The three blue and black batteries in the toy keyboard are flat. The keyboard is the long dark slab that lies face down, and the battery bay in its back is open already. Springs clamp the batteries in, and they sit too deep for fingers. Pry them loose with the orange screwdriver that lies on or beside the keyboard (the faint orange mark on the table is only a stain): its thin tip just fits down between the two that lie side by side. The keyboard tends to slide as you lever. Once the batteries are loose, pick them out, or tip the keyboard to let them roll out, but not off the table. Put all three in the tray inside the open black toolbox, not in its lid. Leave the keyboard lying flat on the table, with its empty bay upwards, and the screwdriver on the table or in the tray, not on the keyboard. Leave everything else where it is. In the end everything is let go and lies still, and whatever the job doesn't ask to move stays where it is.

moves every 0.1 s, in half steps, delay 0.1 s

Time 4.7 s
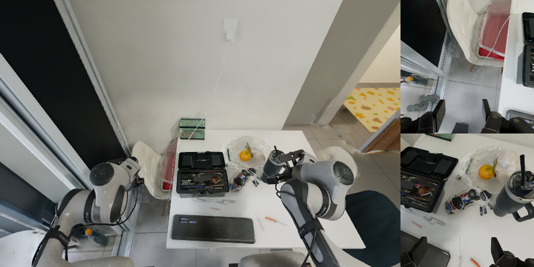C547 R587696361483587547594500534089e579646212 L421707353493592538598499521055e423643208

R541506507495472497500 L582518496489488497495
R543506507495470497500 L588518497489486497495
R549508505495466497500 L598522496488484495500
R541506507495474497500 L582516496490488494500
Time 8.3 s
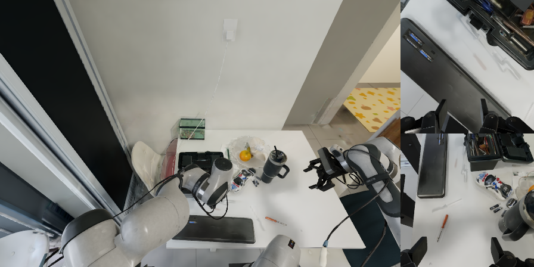C547 R629708364449586506509498600089e621645249 L523740347502600499572499569049e446625267

R522498498495490497500 L576528514501486502500
R520498497497494497500 L585530514498484501500
R518498497496494495500 L597530515496482499500
R515498496496496495500 L579524516498486501500
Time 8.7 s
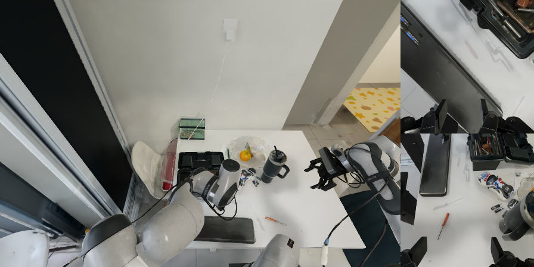C547 R631708364448585504506499600089e622646250 L533743346505600497568499574049e456630266

R515498496496496495500 L581526517498486501500
R512498497497496497500 L589526513498484499500
R510500497 L603528511495484495500
R506500498 L584522512497486497500
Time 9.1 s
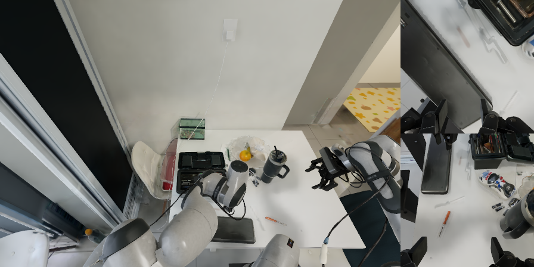C547 R632707364449586503505499600089e622645251 L544747346507600496563499578049e464637266

L587526514497486497500
L592526512497484497500
L606528510496484495500
L588522511496486495500
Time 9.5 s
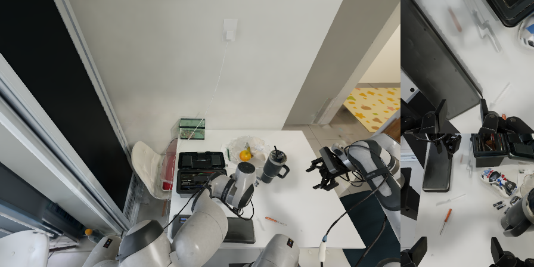C547 R633708363450587502504500600089e621644252 L555751346510599494558499582049e471643267

L591526513496486495500
L596526511496486495500
R496500501 L606526510494484493500
R496500501 L590522511496486495500
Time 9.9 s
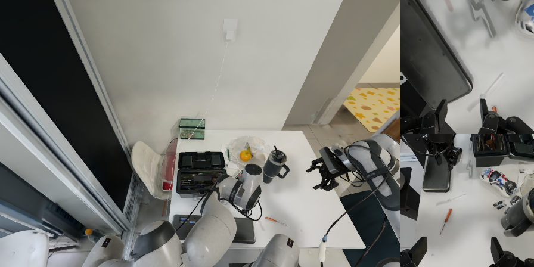C547 R633708363450587502504500600089e621644252 L566755346513599493552499585049e477650269

R496500501 L592524510496486493500
R496500501 L598526509496486493500
R496500501 L610526507494484491500
R496500501 L591520508496488493500
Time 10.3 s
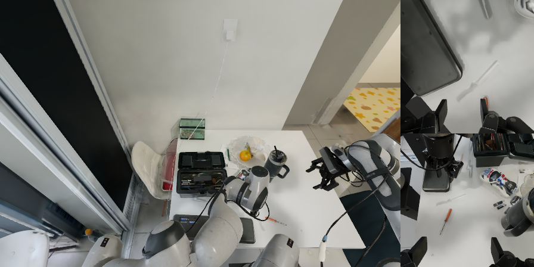C547 R633708363450587502504500600089e621644252 L577759345517598492546499589049e482658272

R496500501 L594526510496488493500
R496500501 L595526507496488493500
R496500501 L597526507494486493500
R496500501 L583522506494490493500
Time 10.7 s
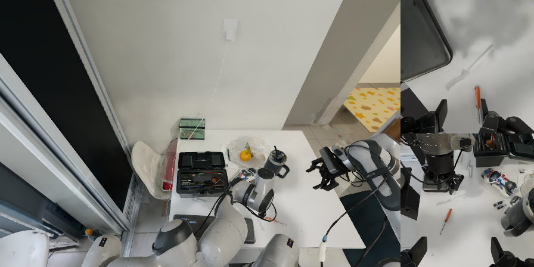C547 R633708363450587502504500600089e621644252 L588763345520598492541499591049e486666275

L571526508496492495500
L560524508496494495500
L555522506497494497500
L549518503497496497500
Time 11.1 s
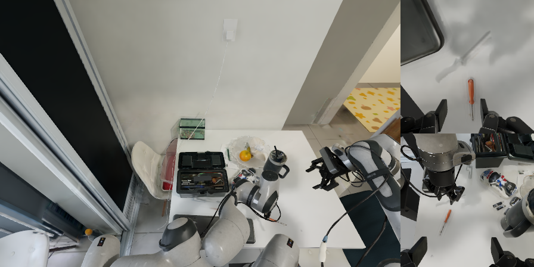C547 R633708363450586502504500600089e621644252 L595767346522597491537500593049e488674279

L544514502497496497500
L540510503496496495500
L536508503
L532508504
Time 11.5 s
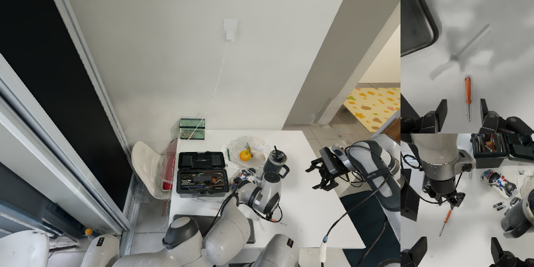C547 R633708363449586502504500600089e621644252 L598771346522597491536500593049e489679281

L530508502
L528506503
L525500501
L523496502
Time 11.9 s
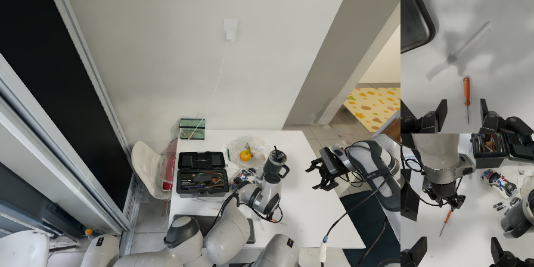C547 R632708363449586502504500600089e621644252 L599773346522597491536500593049e490682283

L523492502
L523490502
L521490502
L519492501
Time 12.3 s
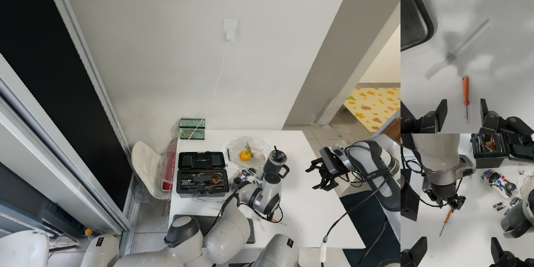C547 R632708363449586502504500600089e621644252 L600773346523597491536500593049e490683283

L513496501
L508498498
L504498499
hold
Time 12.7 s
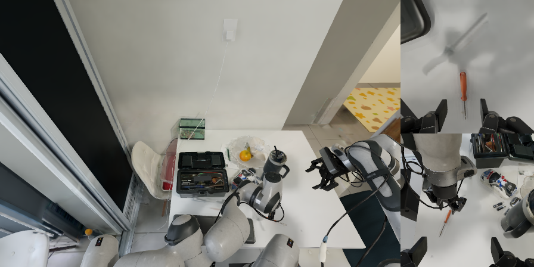C547 R632708363449586502504500600089e621644252 L602773346524597490535501594049e490684285

hold
hold
hold
hold
L498510499501500502485
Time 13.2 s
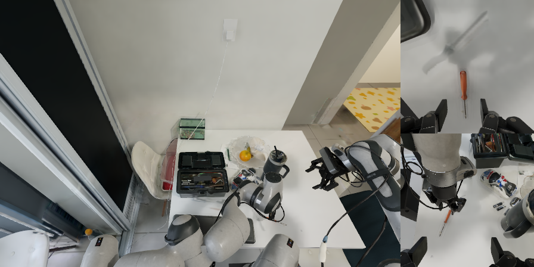C547 R633708363449586502504500600089e621644252 L603773346524596490535501594049e490684285

L497522497501500502485
L496544495502500501477
L498556492502498499487
L500556494502498499490
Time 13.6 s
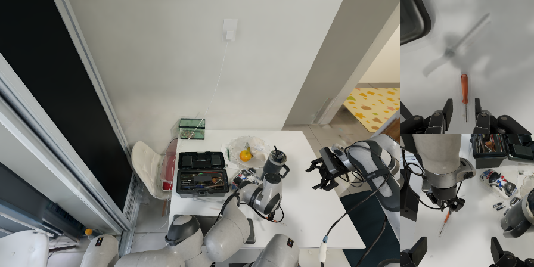C547 R633708363450586502504500600089e621644252 L602776346523597490535502594031e490686285

L503550497
L506542500
L509532502505500496500
L511526503505500496500
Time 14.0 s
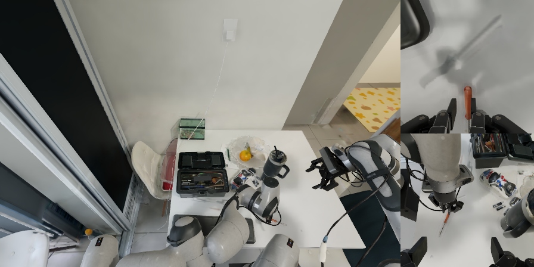C547 R633708364450586502504500600089e621644252 L601784344522597489534503594024e490689285

L510516506505500495500
L510516506505500495500
L510516506505500495500
L508518506505500496500
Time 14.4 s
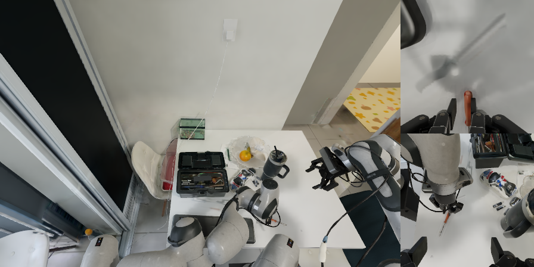C547 R633708363450586502504500600089e621644252 L601786344522597489534503594024e491691285

L508516506505502496500
L510514506505502496500
L510512508505502495500
L510510508505500495500
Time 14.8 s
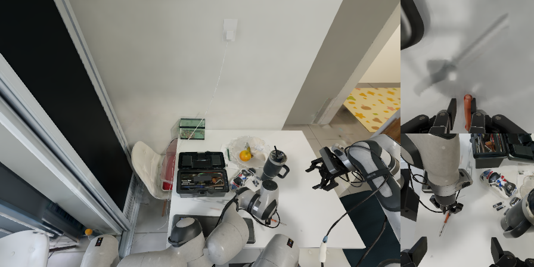C547 R632708363450586502504500600089e621644252 L601788344522597489534503594024e491692285

L508510508505500496500
L508510506
L506510507
L506510507
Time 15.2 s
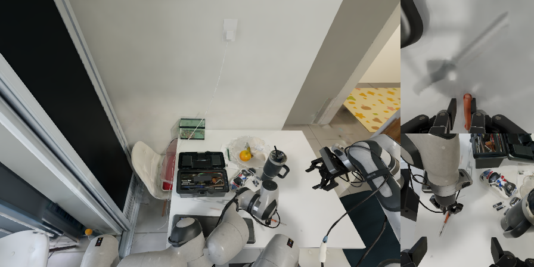C547 R632708363450586502504500600089e621644252 L601788344523597489534502594024e491692285

L505510505
L504510505
L503510503
L501510502
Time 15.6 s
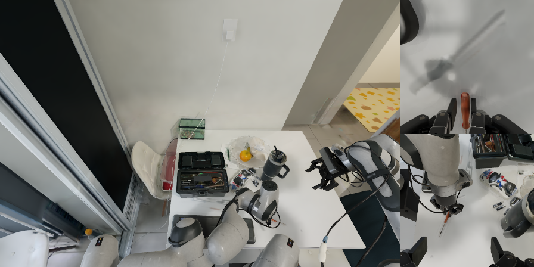C547 R632708363450586502504500600089e621644252 L602788345524597491533501594024e491692285

L498510501
L498510501
L496510499
L496508499
L496508499
L496508499
L496508499
L496508499
L498504499
L497498497
L497500497500502500476
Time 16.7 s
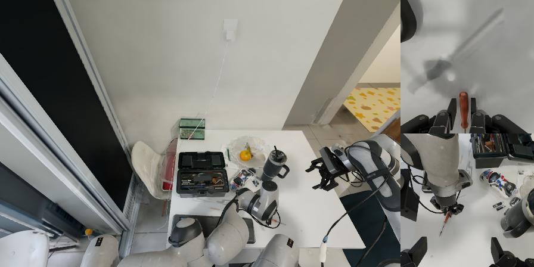C547 R632708363450586502504500600089e621644252 L602788345524597491533500594024e491692285

L497500497500502500476
L497500497500502500478
L495494497501502502488
L495494497501502502490
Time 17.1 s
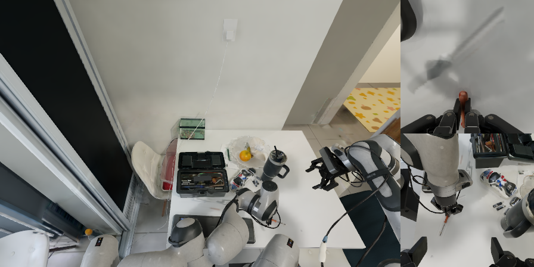C547 R633708363450586502504500600089e621644252 L602788345525597491533500594010e491692285

L495494497501502502490
L495494497501502502490
L495494497
L495494497
L495494497
L495494497
L491468496502512499490
L487442497506524498490
L473414499508536498490
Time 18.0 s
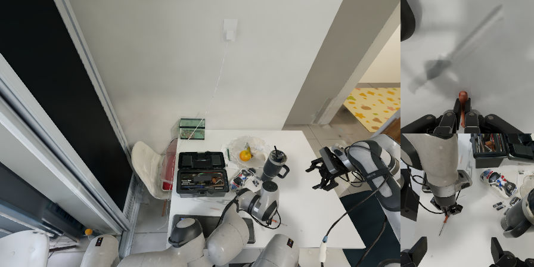C547 R633708363450586502504500600089e621644252 L603788344525597491537499593010e491691284

L461392500510542497490
L458408497506532498490
L432426494504536499490
L408446490506540498490
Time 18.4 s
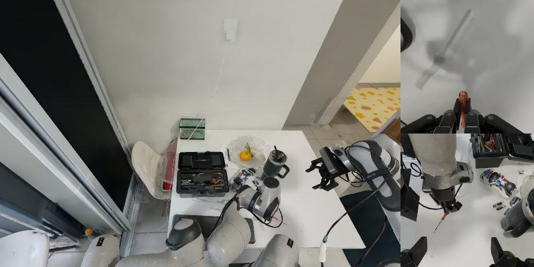C547 R633708363450586502504500600089e621644252 L601777346526596493554491584010e490684281

L416466490504532499490
L410466489505534496490
L404462489507540494490
L420466489505530495490
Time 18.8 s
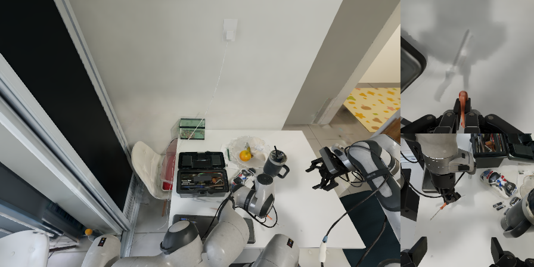C547 R633708363450586502504500600089e621644252 L592773346525597492570488571010e488674276

L411462487505534495490
L407460486506538492490
L422466486504530493490
L415462484506534490490
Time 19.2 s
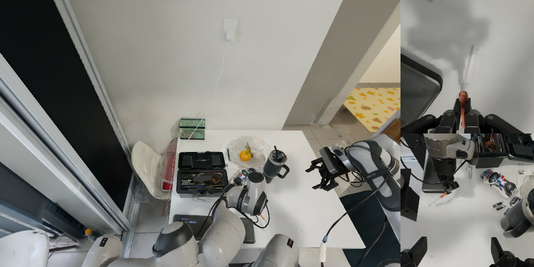C547 R633708363450586502504500600089e621644252 L581770347525597492581483556010e485664273

L408460484507540488490
L423466484506530490490
R485504498500500500492 L416464481505532488490
R468508496499500498492 L412462481508538485490
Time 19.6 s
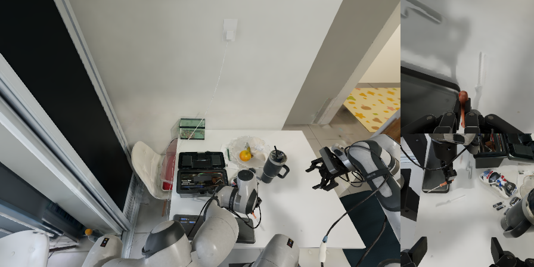C547 R632708363450586502504500600088e621644252 L571767347527596492589478539010e480655271

R470508496499500498494 L428468480505530486490
R448514493499500498493 L430468478503528487490
R433520489500502500493 L432468477504530484490
R420524489500502500493 L430470480504530484490
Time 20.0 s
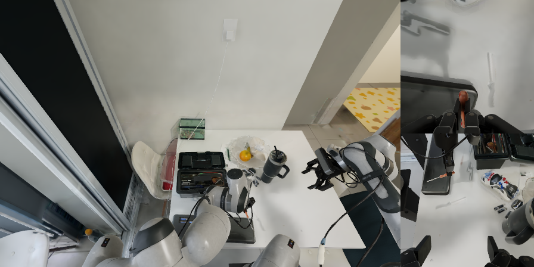C547 R627709363451587502503500600077e620644250 L561764348529595492594473521010e475647270

R409526486500502500491 L430470478504530484490
R403526487501502502491 L432470477503530482490
R399524488502502501493 L434468477505530482490
R421516491 L448474477502522485490e448452498
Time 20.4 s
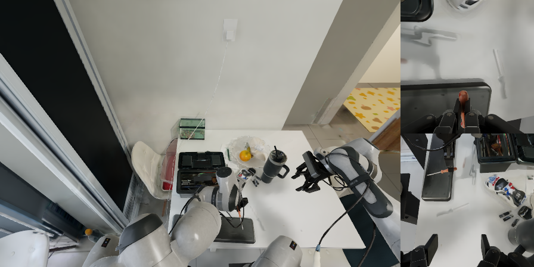C547 R615714361453588500503502600064e617642246 L551761348532594492595468504010e469641270

R421512491505502505493 L450474476503522482490e444452499
R417512492505502505493 L448474477505524482490
R407512492505502505494 L444476478507526479490
R422506494505502505500 L452478478503518482490
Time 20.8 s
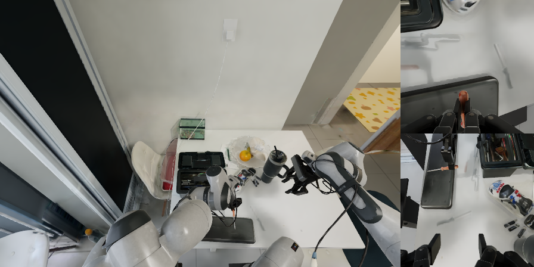C547 R604719359453588500503502600057e615642242 L544759348537593491592463489010e463635271

R419506493505502505492 L452476478503520481490
R415506494505502505492 L451474478505522480490
R407508492505502505492 L444474478506524478490
R422504494505502505500 L454476477503518481490
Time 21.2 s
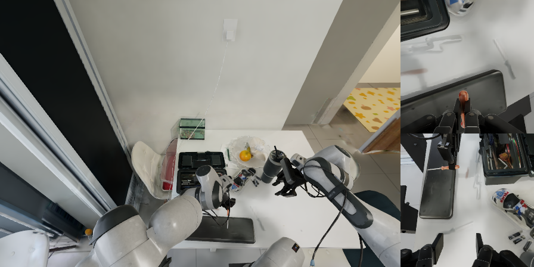C547 R593722358453589499503502600050e614643240 L537757348541591491588458476010e456631273

R419504493505502503492 L452476476503520481490
R415504494505502503492 L451474478505522480490
R407506492505502503494 L447474479506526478490
R424502496505502505500 L457478481503520481490
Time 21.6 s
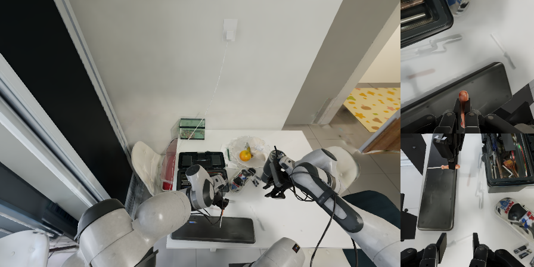C547 R581726356454589499503503600041e613643238 L530754348546588491581454463010e448626275

R422502494505502505495 L455478481504518478490
R418502496505502505495 L454478482506520478490
R407504494507502502500 L447480481508522475490
R422500496507502502500 L457482481504516478490
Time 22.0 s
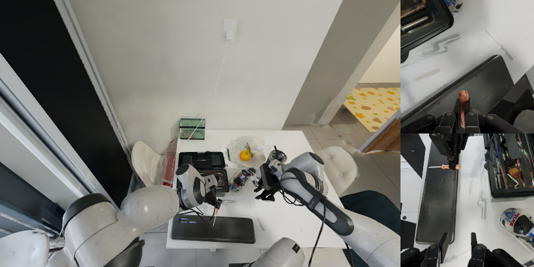C547 R570730354454589499504503600036e613643238 L523752348551586490573451452010e440623277

R419504493505500503500 L457482481506516478490
R415506494505500505500 L455484481510516475490
R407510492505500505500 L452486482511518472490
R422504496505500505500 L460488482508514475490
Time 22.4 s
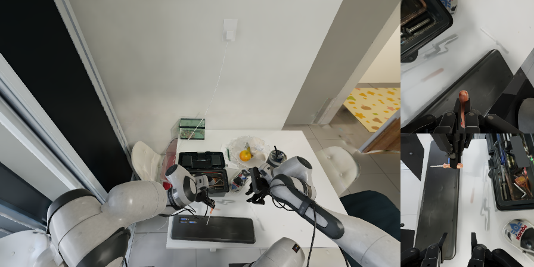C547 R559734352454589500504502600036e613642238 L516751348557582490563449442010e431621280

R421508493 L460486482508514475490
R419512493 L458484482510516475490
R411520491 L454486482511518472490
R426514493 L464486481508514477490
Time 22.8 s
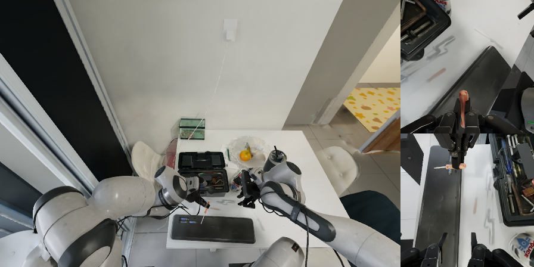C547 R549738350453589501504501600036e613642240 L509750348563577490553448433010e423620283

R425518491 L463486479508514475490e413500524
R424520494 L463484479509516473490e409504523
R415526492e510482559 L457486479511520470490
R428520495e511486555 L470486473506516476490
